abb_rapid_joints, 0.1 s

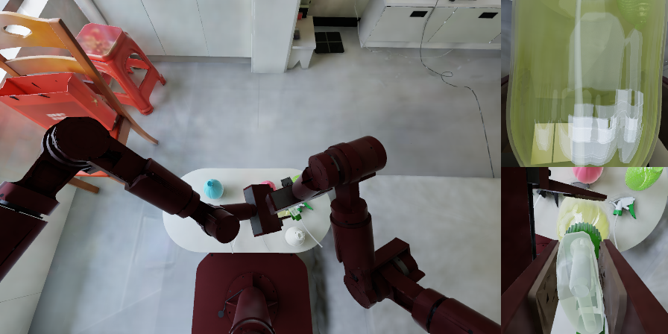R joints 141 -110 -109 -96 -9 127 0, 378 -106 392, 1 2 -100, 35 -94 -1, 19. L joints -13 107 52 -91 -163 -33 -121, 380 -110 306, 18 -76 -62, 97 23 0, 62. Base. Head 0 70. Camera 271 1 977, 34 0 -94, 0 -100 0
T_ROB_R: MoveAbsJ [141.0,-109.8,-108.6,-95.6,-8.9,127.4,-0.2], vmax, fine, tool0;
T_ROB_R: g_MoveTo 19.0;
T_ROB_L: MoveAbsJ [-12.5,106.6,52.4,-91.5,-163.0,-32.7,-121.2], vmax, fine, tool0;
T_ROB_L: g_MoveTo 62.2;
Set_base [0.0,0.0,0.0];
Set_head [0.0,70.0];

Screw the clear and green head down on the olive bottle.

T_ROB_R: MoveAbsJ [141.9,-109.0,-109.4,-95.6,-7.0,128.2,-3.5], vmax, fine, tool0;
T_ROB_R: g_MoveTo 0.0;
T_ROB_L: MoveAbsJ [-12.4,106.4,52.3,-91.4,-162.5,-32.5,-121.5], vmax, fine, tool0;
T_ROB_L: g_MoveTo 22.8;
